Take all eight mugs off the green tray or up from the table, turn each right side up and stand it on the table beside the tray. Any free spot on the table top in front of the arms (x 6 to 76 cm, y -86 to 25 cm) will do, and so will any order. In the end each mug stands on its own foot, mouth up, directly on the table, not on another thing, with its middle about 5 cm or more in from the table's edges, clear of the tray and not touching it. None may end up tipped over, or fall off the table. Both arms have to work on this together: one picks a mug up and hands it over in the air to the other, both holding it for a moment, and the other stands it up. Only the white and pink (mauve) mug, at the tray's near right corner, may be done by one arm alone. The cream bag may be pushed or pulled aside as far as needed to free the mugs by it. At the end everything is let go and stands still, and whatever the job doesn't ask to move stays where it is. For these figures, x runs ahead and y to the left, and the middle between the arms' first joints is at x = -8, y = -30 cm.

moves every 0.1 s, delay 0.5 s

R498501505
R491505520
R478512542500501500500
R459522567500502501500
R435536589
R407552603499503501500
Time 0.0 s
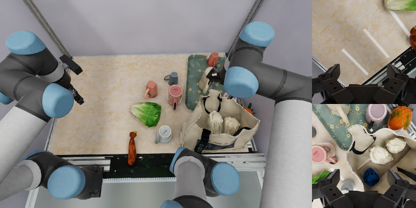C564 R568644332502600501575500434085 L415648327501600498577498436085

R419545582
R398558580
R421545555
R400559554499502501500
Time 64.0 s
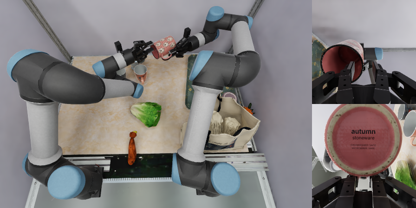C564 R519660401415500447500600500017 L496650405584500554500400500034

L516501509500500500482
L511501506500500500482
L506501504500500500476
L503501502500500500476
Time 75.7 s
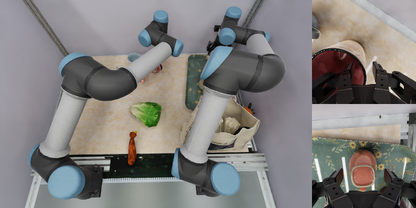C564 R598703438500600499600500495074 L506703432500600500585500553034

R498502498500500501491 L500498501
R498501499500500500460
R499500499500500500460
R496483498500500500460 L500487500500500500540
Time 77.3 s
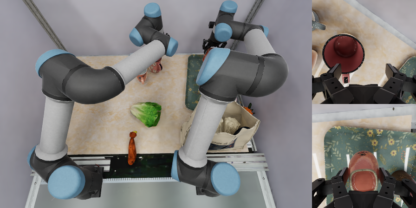C564 R581687429498600498600502495055 L508682425524596515581472551084

R460462482494491532490 L498475473512500478500
R461462482495491532490 L498475474512500478500
R462463483495491532490 L499475474512500478500
R462464483494491532490 L499476474512500479500
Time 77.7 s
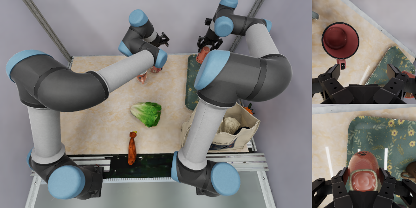C564 R571680423482598493598518500055 L508675419541587526574451546085

R463465483494490532490 L499476474512500479500
R463465483494490532490 L498476474512500479500
R463465483494491533490 L498476474512500479500
R463466483494491533490 L498475473512500478500
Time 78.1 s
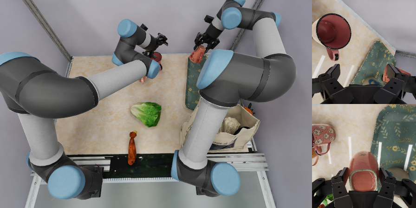C564 R561672418458589484590543505055 L509668413556575535564434540085

R464466483494491533490 L498475473512500478500
R464466483493491532490 L498475473512500478500
R464466483493491532490 L499475473512500479500
R464466483493491532490 L499477473511500479500
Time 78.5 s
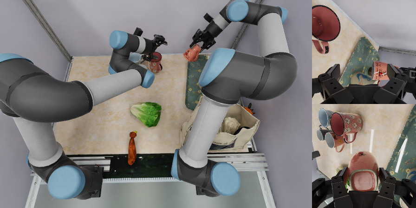C564 R552665413438574474575566509055 L509661407568559543551420531085

R463466483494491532490 L500478473511500479500
R462466483494491533490 L500479473511500479500
R462466483494491533490 L500480473511500479500
R462466483493491533490 L500480472511501479500
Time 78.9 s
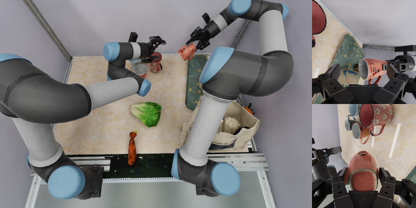C564 R543657408423552464553584508055 L509653402577541549535409521085

R462466483493491532490 L500480472511501479500
R471474487495493524490 L500487479508501484500
R480481492497495517490 L501494485505500490500
R488488496499497509490 L501500491502500495500
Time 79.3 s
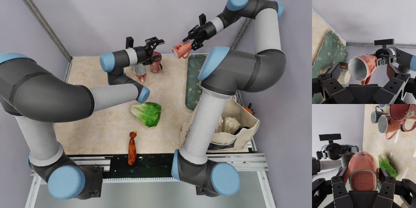C564 R533648403415524454525597505055 L509645395583518553516402509085

R494493498500498505490 L501504495
R496496499 L501506497
R498498499 L501507498
R498498499 L501507498
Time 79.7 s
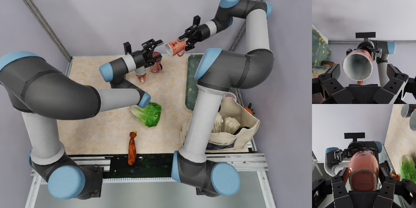C564 R527643399415504448504600501055 L509640390585502553502400501085

L501506499
L500504499
hold
hold
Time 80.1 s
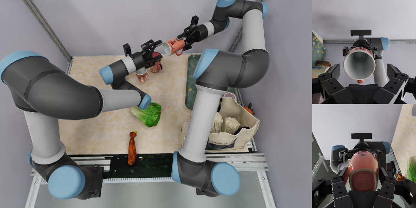C564 R525641399415500447500600500055 L509640389584500554500400500085

hold
hold
hold
hold
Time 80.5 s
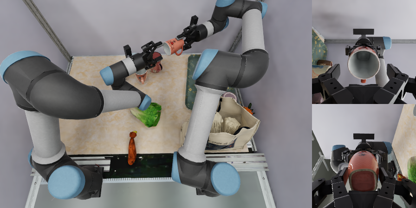C564 R525641399416500446500600500055 L509641389585501553500400501085

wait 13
L506500503
L511500505
L517500508501499500500
L519501508
L521502510
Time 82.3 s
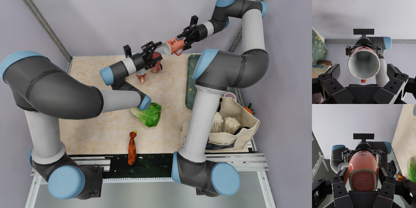C564 R525641399415500447500600500055 L509641389585501553500400501085

L522503511
L523504511
L523505512
L518505509499500501491
L513505506499500501491
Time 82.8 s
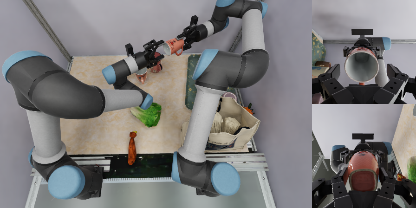C564 R525641399415500447500600500055 L512640391584500554500400500085

L508505503499500501485
L505505501499500501485
L504505500499500500484
L503503499500500500488
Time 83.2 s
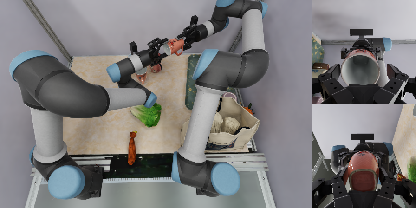C564 R525641399415500447500600500055 L517640394584500554500400499085

L502502499500500500460
L501501499500500500460
L500500499500500500460
L499500499500500500460
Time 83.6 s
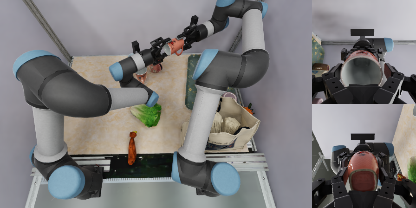C564 R525641399415500447500600500055 L519641395584501555501400500071

R500501500500500500520 L499500499500500500460
R500501501500500500520
R505504502500501498520 L496503497499500502490
R510506504501501496520 L493507495498500504490
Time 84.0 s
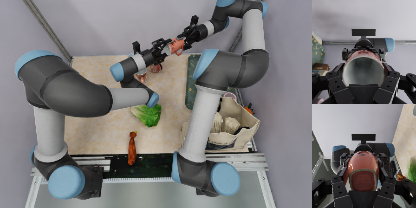C564 R525641399415500447500600500055 L519641395584501555501400500066

R515509506502501494515 L489511494497500506490
R519510506502501493500 L487512493496500507490
R521511506502501492500 L485513493495500507490
R521510506503501493500 L484513493495500507490
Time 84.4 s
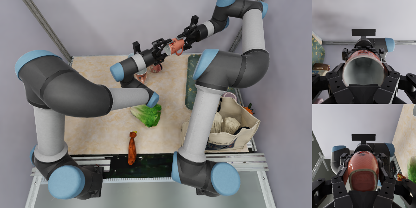C564 R525641399415500447500600500060 L519641395584501555501400500066

R521511504504502489500 L485515495493500511490
R520511502505503486500 L486518496491500514490
R520512499506504483500 L487521498489500518490
R520513497507504480500 L488523499488500521490
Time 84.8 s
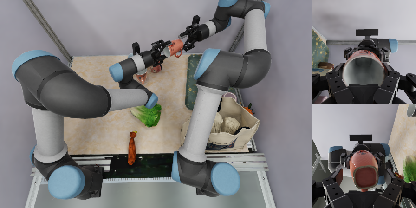C564 R529643400415505448505600502075 L518644393584506554506400503066

R520513496508504478500 L489524499487500523490
R520514495508504477500 L490525500486500524490
R520514495508505477510 L490525500486500524490
R520514495508505476510 L490525499485500524490
